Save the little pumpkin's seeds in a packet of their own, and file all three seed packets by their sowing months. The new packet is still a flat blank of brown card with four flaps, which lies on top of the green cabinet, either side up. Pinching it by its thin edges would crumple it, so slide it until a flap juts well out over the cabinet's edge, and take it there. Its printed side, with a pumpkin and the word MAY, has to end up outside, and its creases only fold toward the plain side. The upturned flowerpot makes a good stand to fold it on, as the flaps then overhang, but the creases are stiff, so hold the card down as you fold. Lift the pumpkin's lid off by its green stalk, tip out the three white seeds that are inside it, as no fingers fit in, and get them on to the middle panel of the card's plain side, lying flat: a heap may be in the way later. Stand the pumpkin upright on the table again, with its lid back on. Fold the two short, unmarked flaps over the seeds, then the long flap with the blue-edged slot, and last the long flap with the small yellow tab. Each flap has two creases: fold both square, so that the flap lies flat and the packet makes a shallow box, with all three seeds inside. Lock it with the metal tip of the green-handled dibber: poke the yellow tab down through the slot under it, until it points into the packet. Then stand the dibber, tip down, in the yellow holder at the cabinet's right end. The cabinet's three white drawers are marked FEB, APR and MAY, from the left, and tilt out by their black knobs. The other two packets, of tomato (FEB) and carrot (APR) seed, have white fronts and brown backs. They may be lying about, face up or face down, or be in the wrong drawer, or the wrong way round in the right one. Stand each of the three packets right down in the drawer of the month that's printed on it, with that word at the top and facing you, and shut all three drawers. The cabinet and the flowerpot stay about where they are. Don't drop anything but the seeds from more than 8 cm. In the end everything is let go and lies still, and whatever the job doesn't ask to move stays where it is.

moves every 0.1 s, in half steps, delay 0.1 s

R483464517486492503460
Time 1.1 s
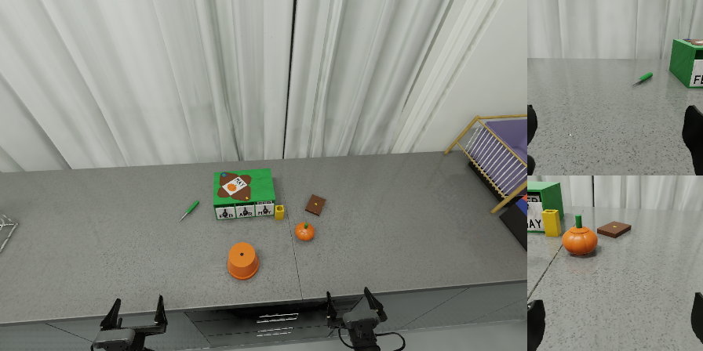C549 R560695314490516598599498510100 L419686305490500599599506510100

R465430532474484505460
R451402562468482507460
R444398582466484506472
R446426586470490503485
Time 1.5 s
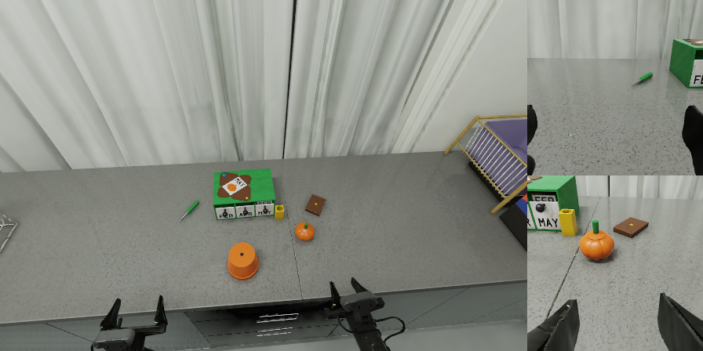C549 R555686319482530594598502519048 L419686305490500599599506510100

R450448582476494501495
R455464576480498499500
R469472557488500497500
R469476557490500496500
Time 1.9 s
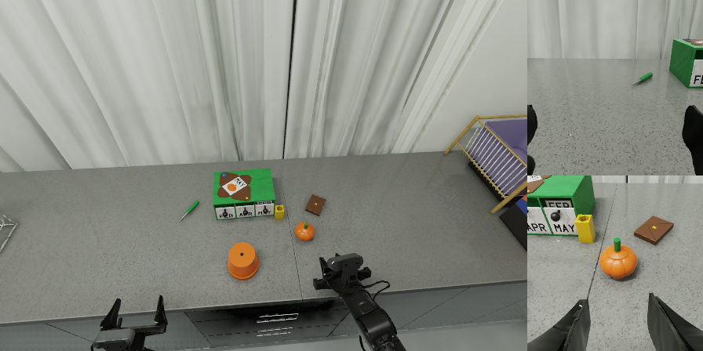C549 R546678332477544587597508522038 L419686305490500599599506510100

R465480563490498494500
R457478570490498494500
R468480555494498496500
R466484553494500496500
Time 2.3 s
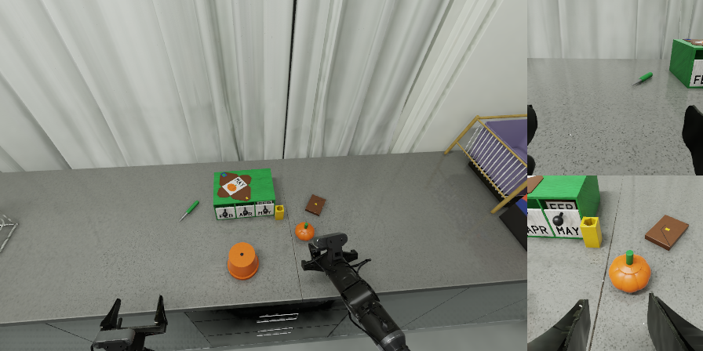C549 R539678342477552582597508523038 L419686305490500599599506510100

R459488556494500494500
R453492564494500494500
R468488551498500494500
R468490549498500494500
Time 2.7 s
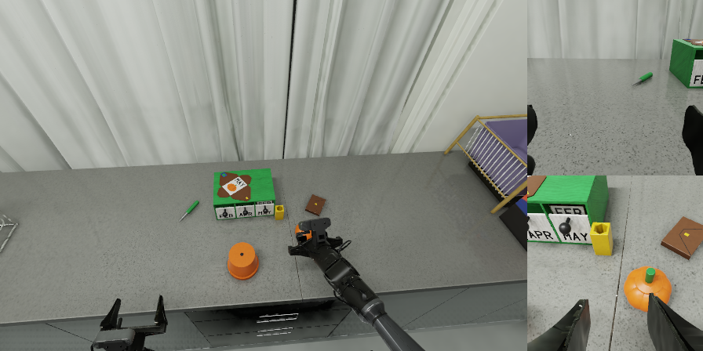C549 R531680352477558578597508523038 L419686305490500599599506510100

R460494550498500492500
R453496556498500492500
R468490543500502494500
R468492539502502494500
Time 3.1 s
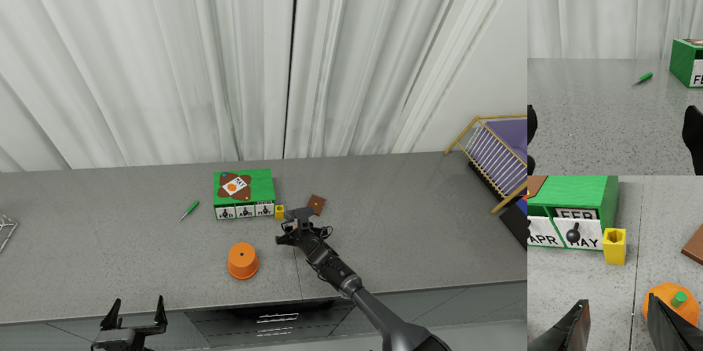C549 R523684360477563575597507523038 L419686305490500599599506510100

R462494542502502492500
R454498548502502492500
R470488537504502494500
R472490535504502494500
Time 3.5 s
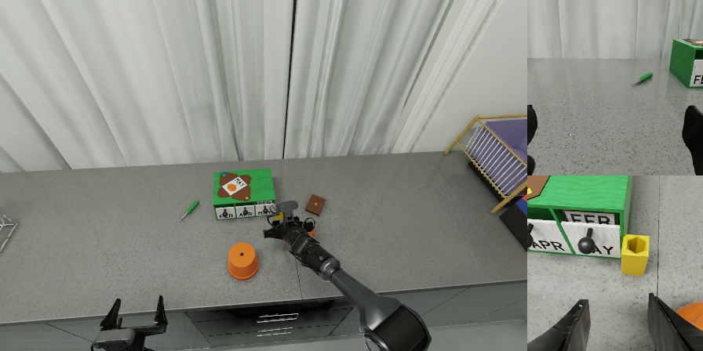C549 R514690367479566572597506523038 L419686305490500599599506510100

R470492539506502492500
R464494540506502492500
R481482527508504494500
R491476526508504496500
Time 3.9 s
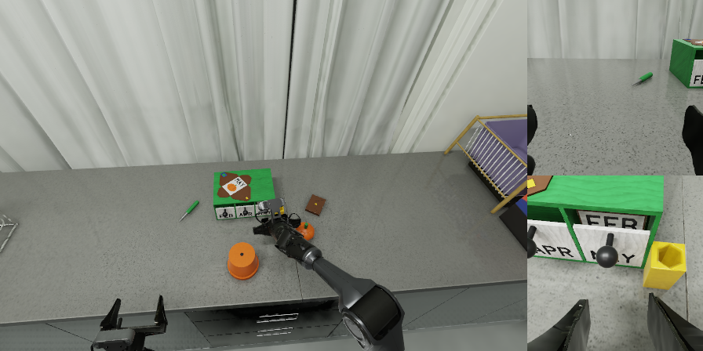C549 R506697373480569570597504524038 L419686305490500599599506510100

R499470528510504496500
R499470530510504496500
R503466528512502497500
R505458524512502497500
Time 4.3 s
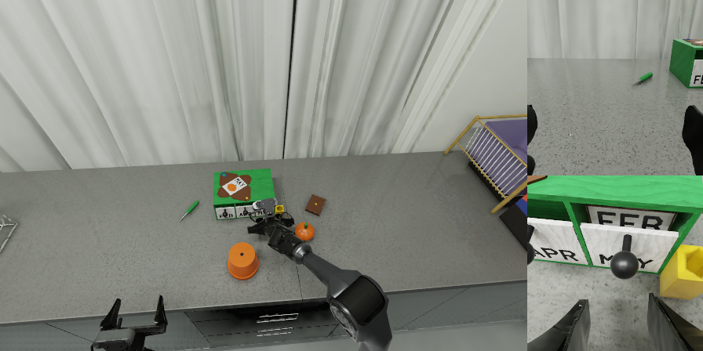C549 R502703377481570569597503523038 L419686305490500599599506510100

R507452522514502499500
R511446523514502499500
R513446523514502499500
R515444523514502499500
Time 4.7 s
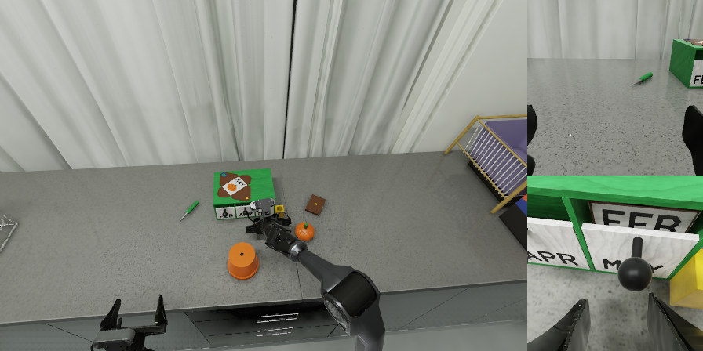C549 R501706379481570568597503524038 L419686305490500599599506510100

R517444523514504499500
R517442521514504499500
R517436517514504499500
R519434513514502499500
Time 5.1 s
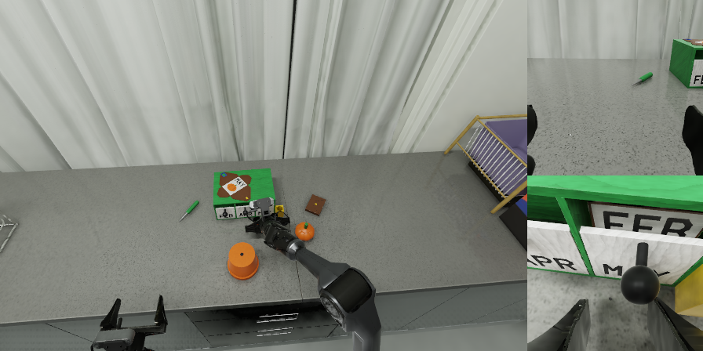C549 R500708381481571568597503524038 L419686305490500599599506510100

R520432511514502499500
R520432509514504501500
R522432509514504499500
R520436507512504501500
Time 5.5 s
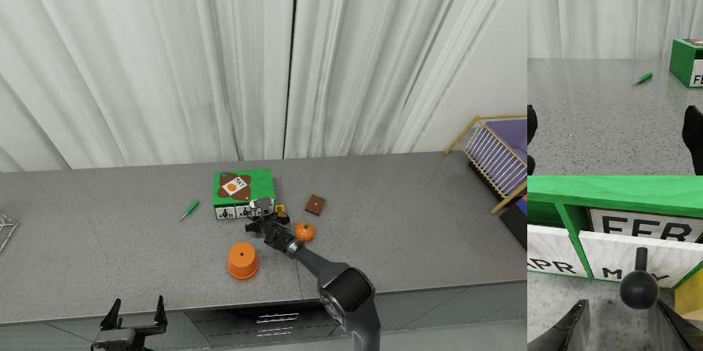C549 R500707382481570569597502524038 L419686305490500599599506510100

R514452505510502500500
R510474502
R504492500
hold
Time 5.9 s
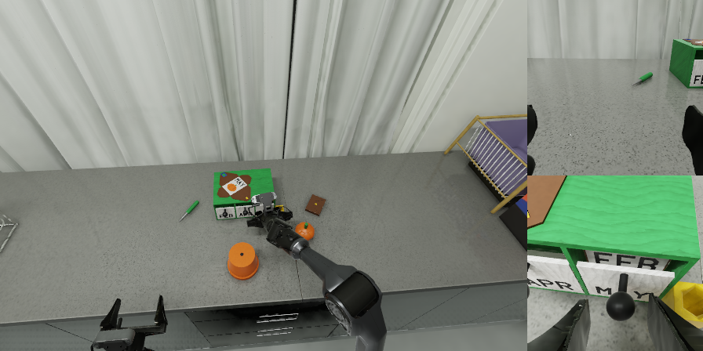C549 R502699383482566573597501523038 L419686305490500599599506510100

hold
hold
hold
R500502500500500500474
R500502500500500500474
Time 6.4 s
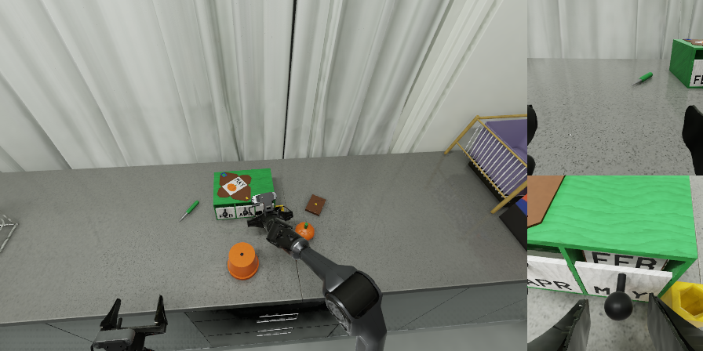C549 R502699383482566573597501523032 L419686305490500599599506510100

R500502498498500500487
R500502498498500500494
R500502500500500500494
R500502500500500500494
R500504492500502500504
R503506486
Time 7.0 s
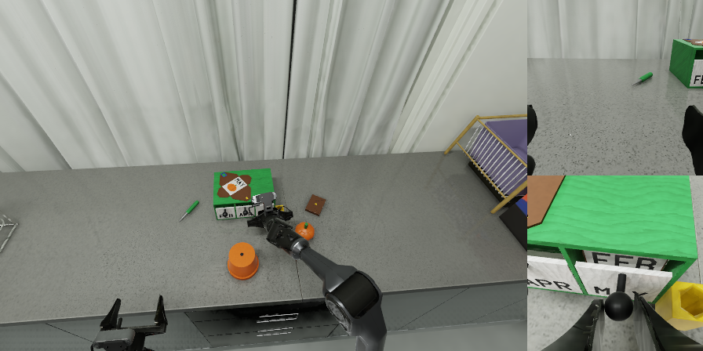C549 R502699383482566573597501523019 L419686305490500599599506510100

R503510480
R503512476
R503514476
R503514478
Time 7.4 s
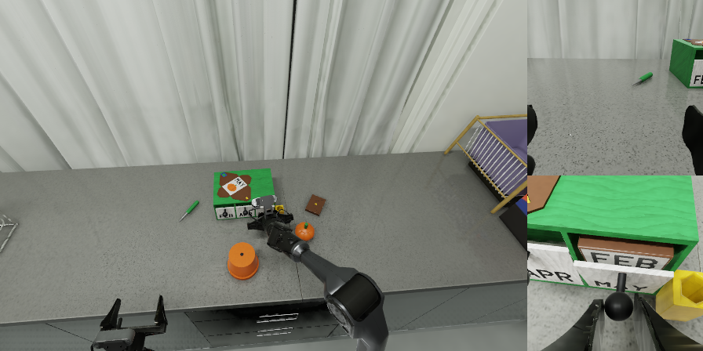C549 R502701380482566573597501523019 L419686305490500599599506510100

R503516480
R503518480
R503518482
R503518482
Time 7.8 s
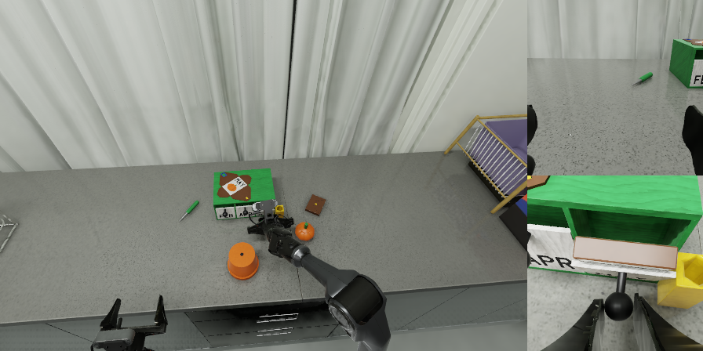C549 R503702378482565574597501523019 L419686305490500599599506510100

R503516486
R503518486
R503520486
R503520486
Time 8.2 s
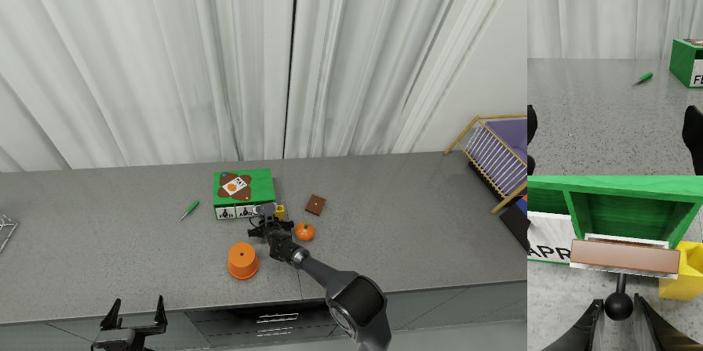C549 R503704376482565574597501523019 L419686305490500599599506510100

R503516488
R502514490
R502512492
R502510492
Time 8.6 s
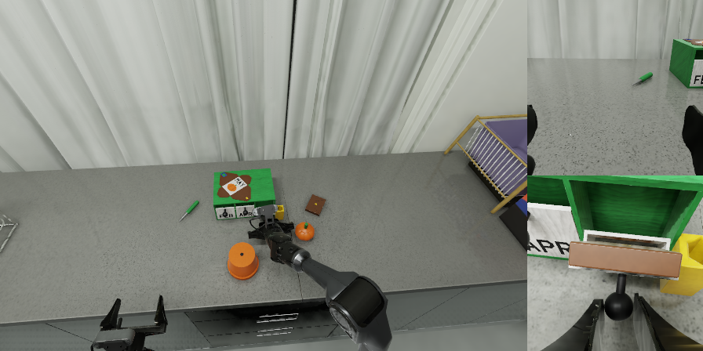C549 R503705376482565574597501523019 L419686305490500599599506510100

R502510492
R502510492
R502508494
R502506496
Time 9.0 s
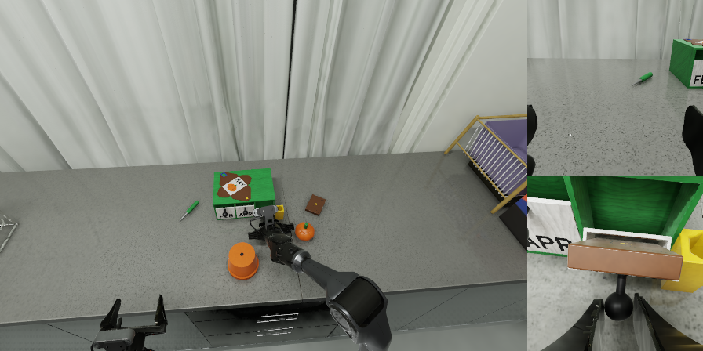C549 R503706375482565574597501523019 L419686305490500599599506510100

R502502498
hold
R504502500498502500526
R504502500498502500526
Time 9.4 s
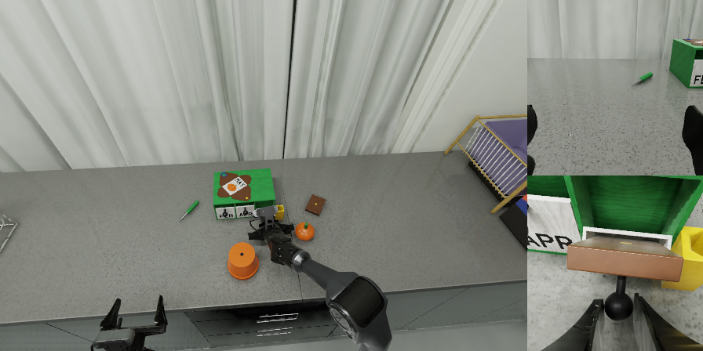C549 R503706375482565574597501523024 L419686305490500599599506510100

R502502500500500500516
hold
hold
hold
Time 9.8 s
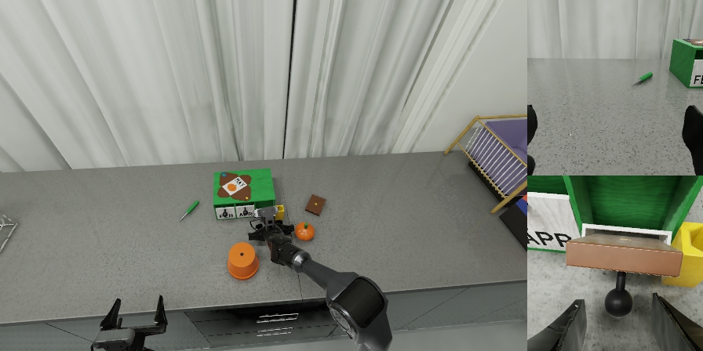C549 R503706374482566573598502522044 L419686305490500599599506510100

hold
R505486486
R509474470
R510454466502506500500
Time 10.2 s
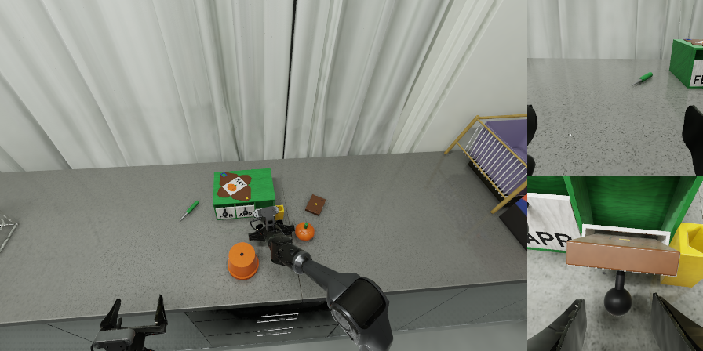C549 R504705373482565574597502523044 L419686305490500599599506510100

R507442468502512500500
R503434486506520502500
R496424502510526502500
R494444508508520504500
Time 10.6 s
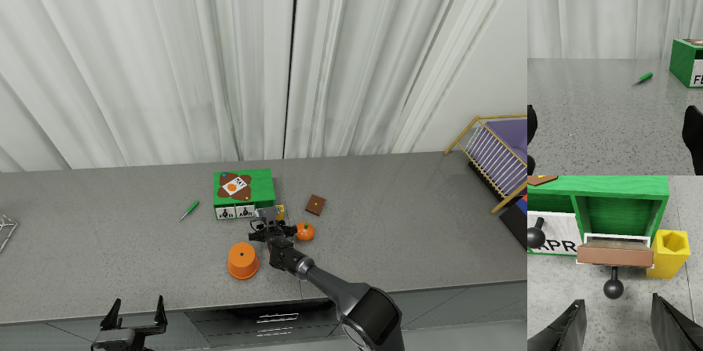C549 R505695369488563577599500516044 L419686305490500599599506510100

R496470506504512504500
R498494504
R496498504
R496498504
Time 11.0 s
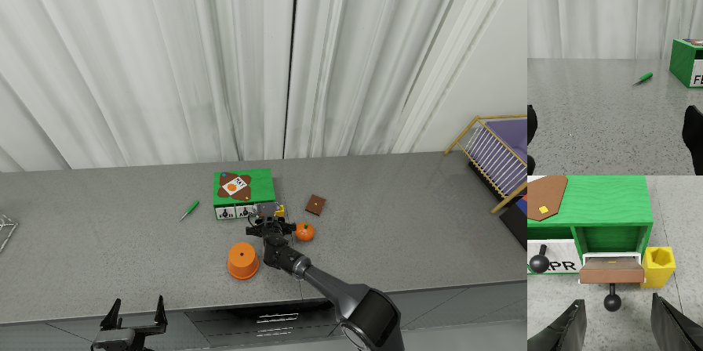C549 R505690370493561579600501509044 L419686305490500599599506510100

R494498504
R496500504
R496502502
R498504502
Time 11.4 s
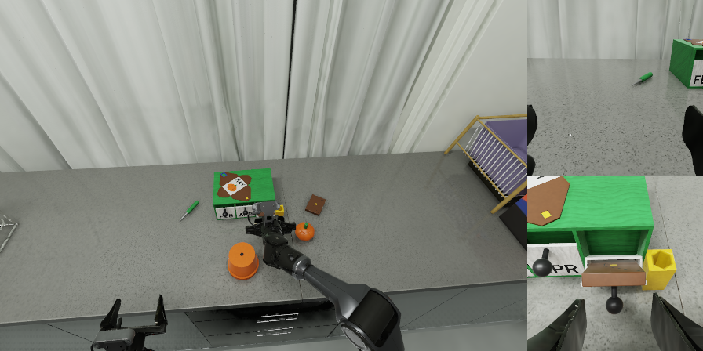C549 R504689370492561579600502508044 L419686305490500599599506510100

R498504502
R500504500
hold
hold
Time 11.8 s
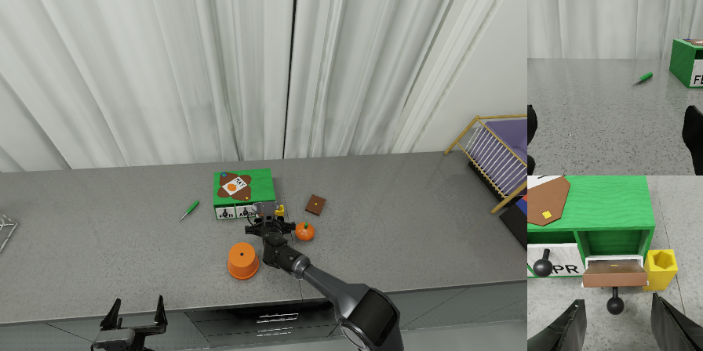C549 R504689370492561579600502508044 L419686305490500599599506510100

hold
R500502500500498498525
R500502500500500498525
R500502500500500498512
hold
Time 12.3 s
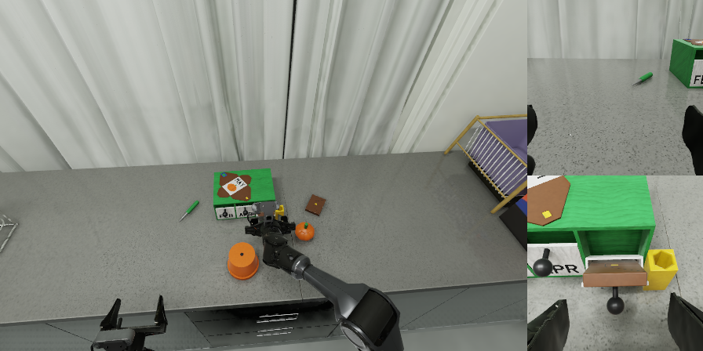C549 R504690370492561579600502508067 L419686305490500599599506510100

hold
hold
R499510514
R497520526
R496522534
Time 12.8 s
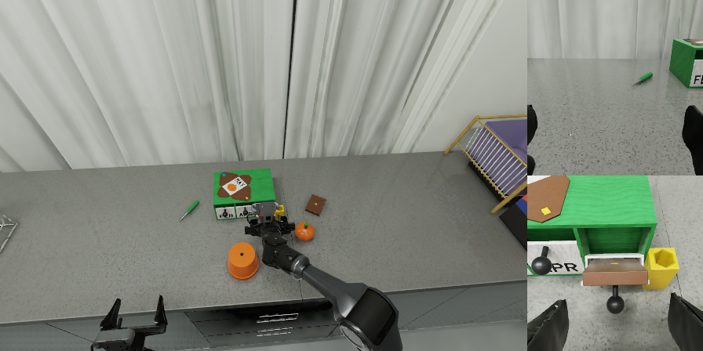C549 R504691371493561579600501508068 L419686305490500599599506510100

R497514532
R497508528
R497504524
R497502522
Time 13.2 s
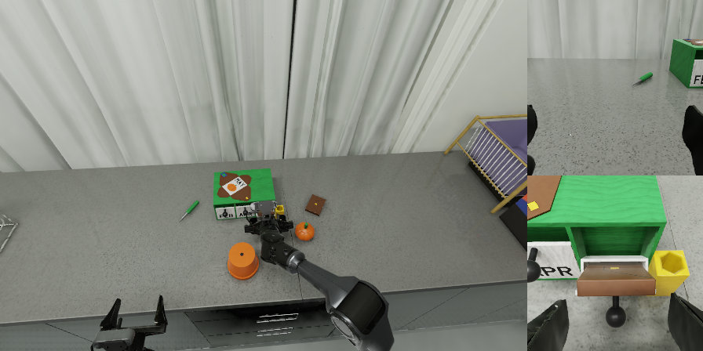C549 R503695375494562578600500508068 L419686305490500599599506510100

R499500520
R499500520
R499498520
R501496516
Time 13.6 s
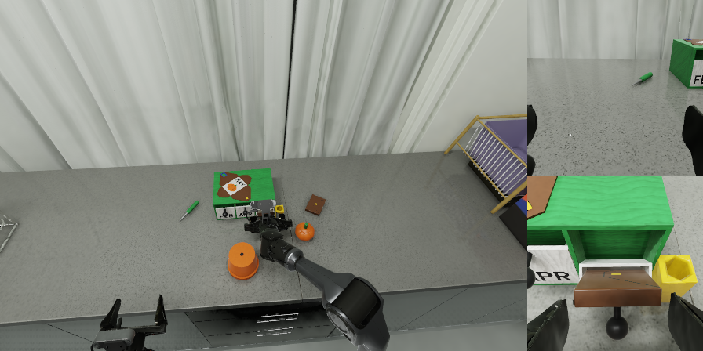C549 R503697377494562578600499508068 L419686305490500599599506510100

R501492512
R502490508
R502488508
R502488506
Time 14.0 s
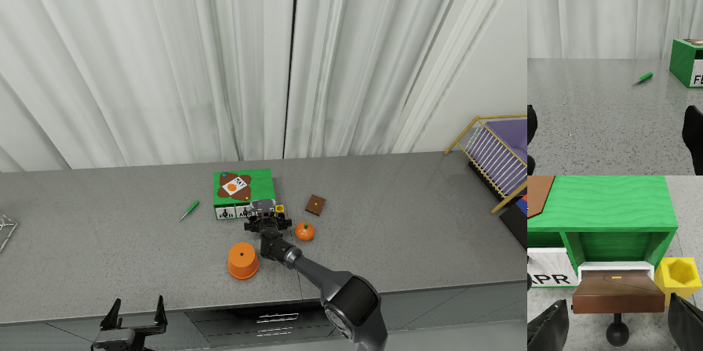C549 R503698378494562578600499509068 L419686305490500599599506510100

R502488506
R502490504
R502492504
R502494502
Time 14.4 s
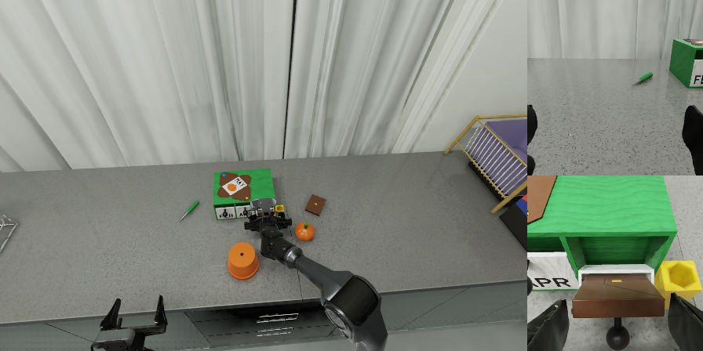C549 R503698379493561579600500509068 L419686305490500599599506510100

R502494500
R502496500
R500496500
R500496500
R500496500
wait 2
R500498498502500500483 L513478513488508495460
R500498498502500500483 L527454525478514491460
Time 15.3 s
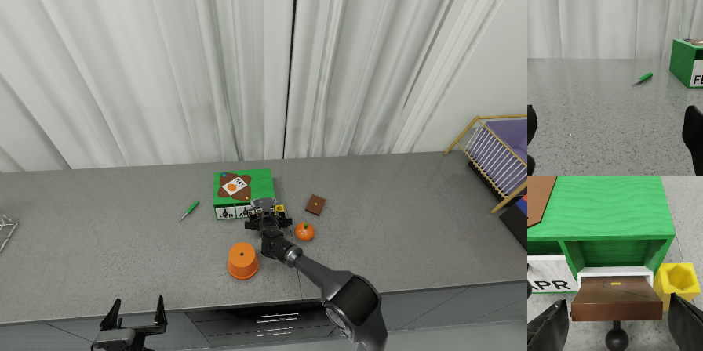C549 R503697379493561579600501509064 L419687305490501599599506510093

R500500498502500500491 L527446525480514491460
R500502498500500500493 L532434535482516489473
R500504496500500498493 L538436546477516487486
R500504496500500498493 L536440544480516489500
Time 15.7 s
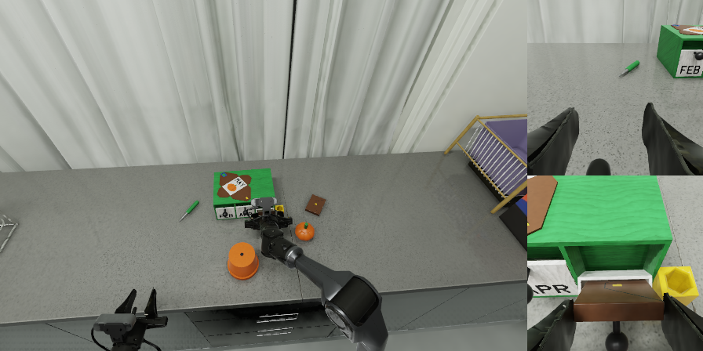C549 R503696380493560580600502508058 L423681310498516599600504502041

R500504496 L538444550480514489500
R500504498 L539448558476512489500
L541448562476512489500
R500490490 L543454568478508491500
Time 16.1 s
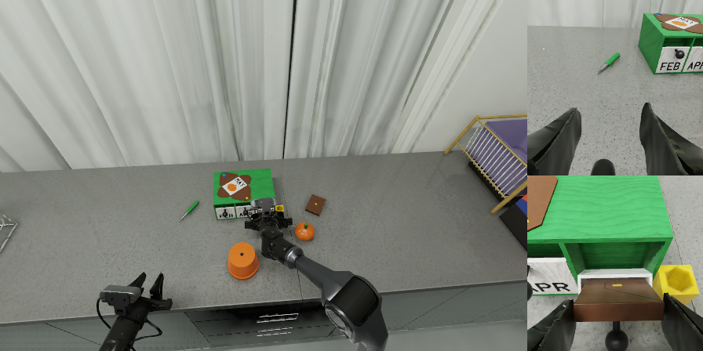C549 R503697379493560580600501508058 L428675318507530595600498494039

R501478480 L543462572478506495500
R501468474 L543464576478506495500
R503478482 L528468551488502497500
R505482480 L532474549488504497500
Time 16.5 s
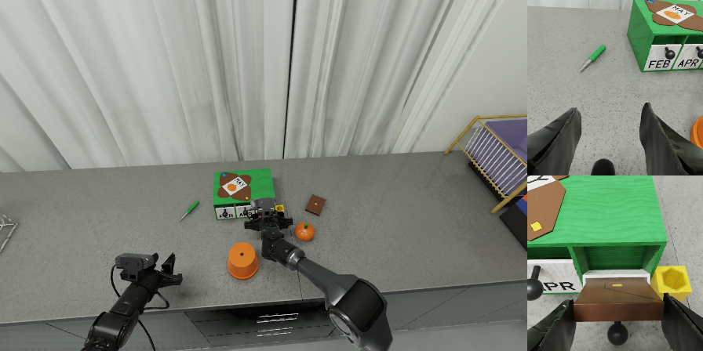C549 R503693377492559580600501509058 L434672331511545589599495491039

R505482478 L539480558486502497500
R503476472 L545478570484502497500
R501484480 L530476547492500498500
R501484480 L532480545492500500500
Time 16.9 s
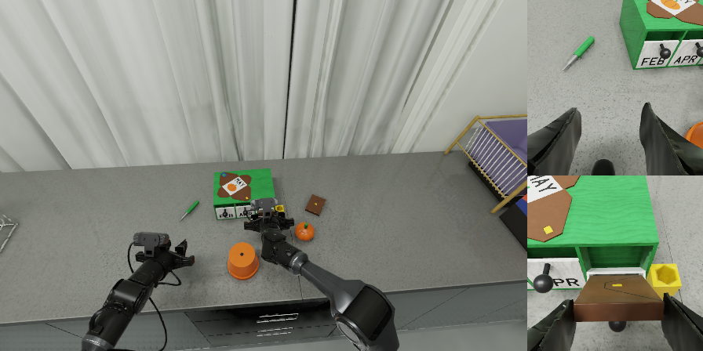C549 R503688373492559581600501508058 L440674341512555583599493490039

R503484478 L538484552492500502500
R501478474 L545488562490498502500
R501486482 L547492562490498504500
R498498490 L547496560490496504500
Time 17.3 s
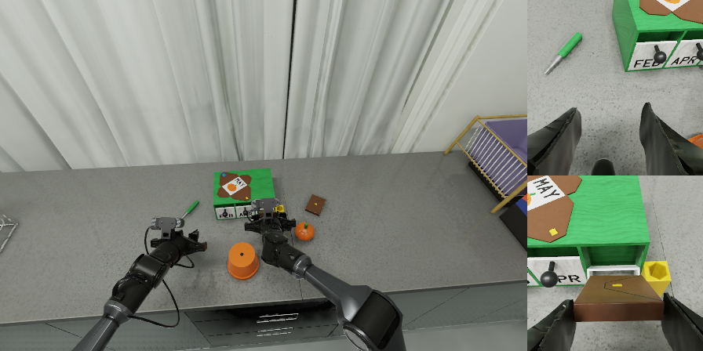C549 R504683370493559581600501508058 L447677351511563577599494491039

R496506498 L547496558492496504500
R521502485494494500490 L546498552494494504500
R545496470490492500490 L544496548494494504500
R562490461490490500490 L542496546496494506500
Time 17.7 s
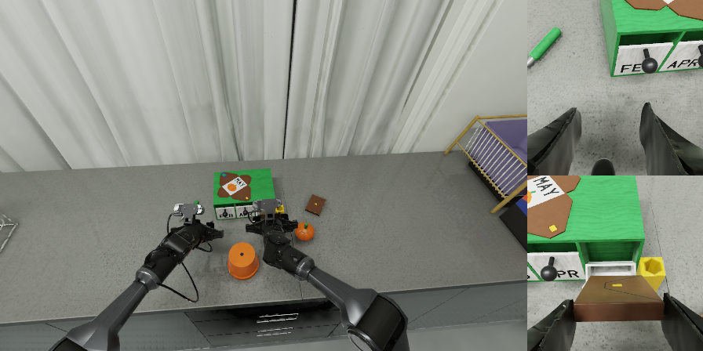C549 R507682367493560579600501508058 L456684362508570571600496493039

R545494474492490500490 L527482529500496504500
R543496474492488502490 L525482527502494504500
R545496470492486502490 L527486529502494504500
R549494468490486502490 L531488533502492506500
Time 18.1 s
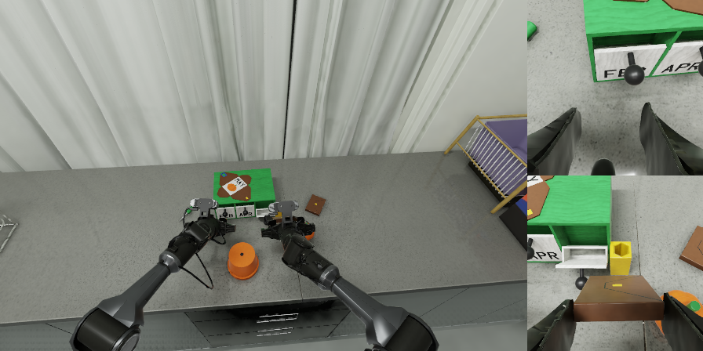C549 R518679361491564576599501511058 L463692370505574567600498494039

R551492468490486502490 L523488533504494504500
R552492466490486504490 L513484533506494502500
R539498476492488504490 L503472524508496502500
R535500478492488504490 L499462524510496500500
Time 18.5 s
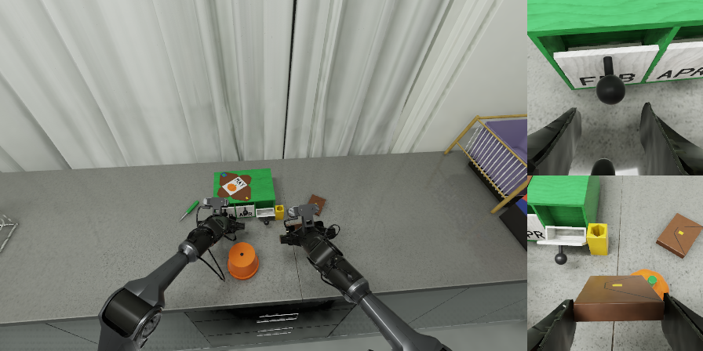C549 R530675353487568572599501517058 L468701376502577563600501496039

R531500483494490504490 L497454524512498499500
R529498485494490504490 L495450524514498499500
R512502497496492506490 L491442518514498499500
R506504502496494506490 L490434510514496499500
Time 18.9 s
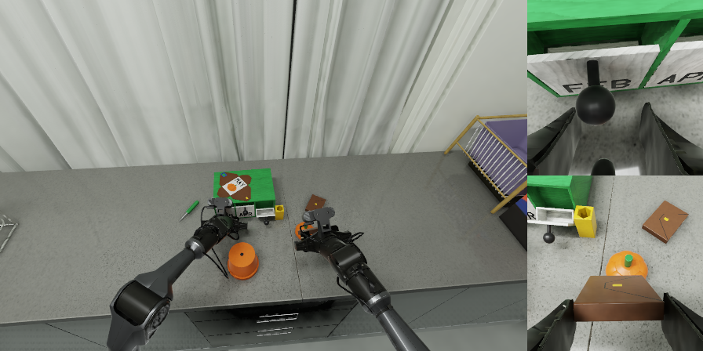C549 R538673348485571569598501521058 L469706379502578563600501496039

R504504504498494508490 L488428505514496499500
R506504506498494508490 L490424506514496499500
R502502508498496508490 L490426504514496499500
R497504512498496508490 L490426504512496499500
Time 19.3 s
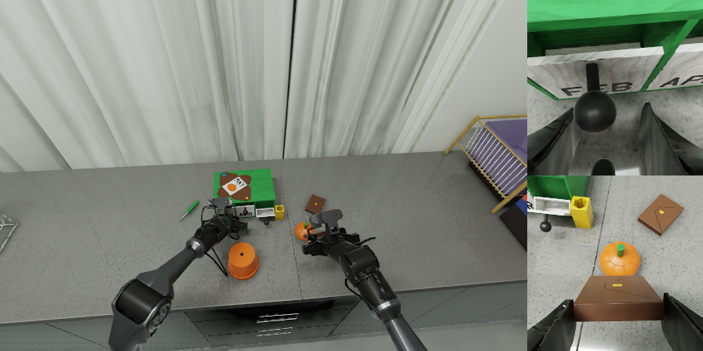C549 R542672345483572567597501523058 L469707380502577563600501496039

R497504514498498510490 L490434500510498498500
R497502516500498510490 L492448498508498500500
R497500516500498510490 L494472498
R493502518500498510490 L496490498
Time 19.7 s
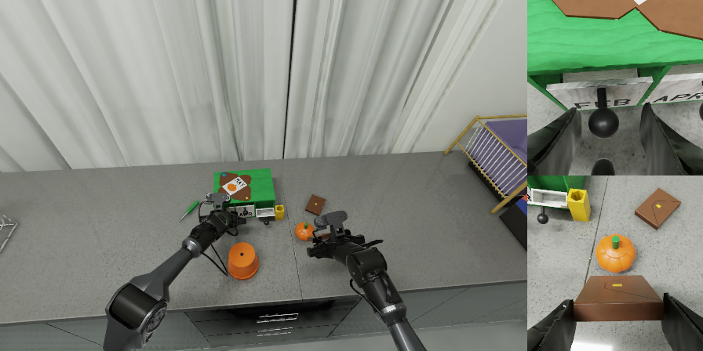C549 R545672343483574566597501525058 L468699380501574567600501497039

R489502522502498510490
R485502525502500510490
R483504527502500510490
R483504527502500510490
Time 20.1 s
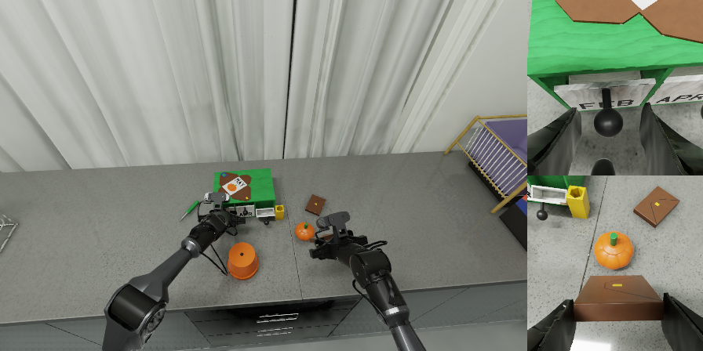C549 R546672342482574565597501526058 L468698380501574567600501498039

R483504527501500512490
R485504525502500510490
R489502522502500506490
R495500512
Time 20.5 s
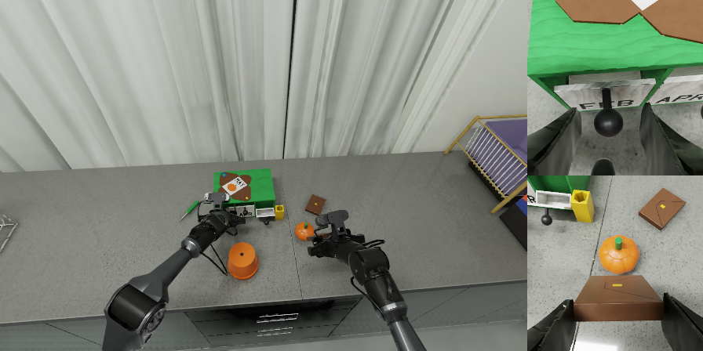C549 R544673344479573565597504526058 L468698380501574567600501498039

R498496506
R500494502
R500496502
hold
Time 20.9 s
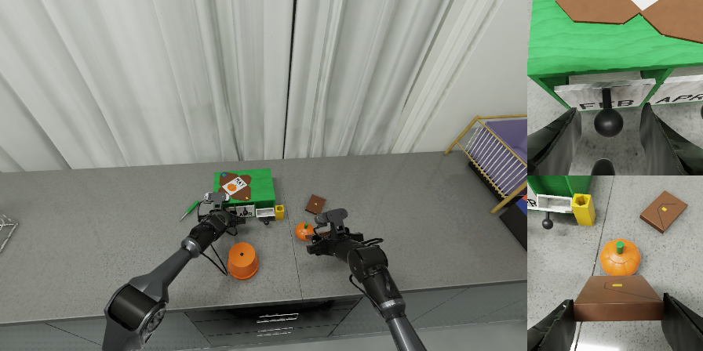C549 R543672345479573565597505526058 L468698380501574567600501498039

hold
hold
L500500500500500500474
L500500500500500498474
L500500500500500498487
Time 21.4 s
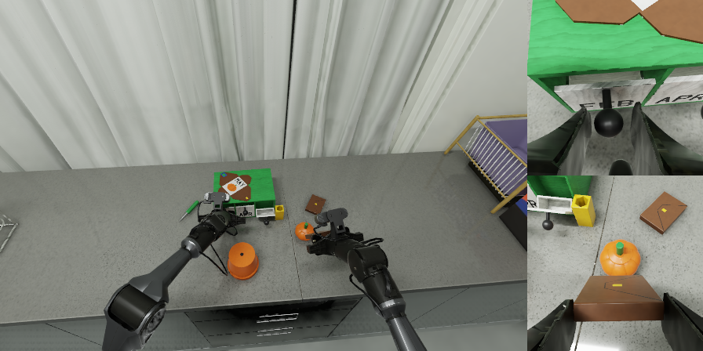C549 R543672345479573565596505526058 L467698380500574567600502498022

L502500500500500498495
L502500500500500498495
L502500500500500498495
L502502492500500498505
L503506486
L503508480
